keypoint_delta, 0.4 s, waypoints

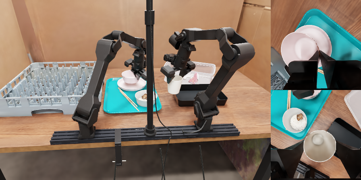R 198 407 856, -15 96 22, 82 0 58, 74. L 15 479 1029, -4 95 31, 68 25 -69, 2. Camera 556, 0 48 88, 100 0 0

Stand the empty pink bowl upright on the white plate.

R500500500500500500500500500 L500529500498499505504501499
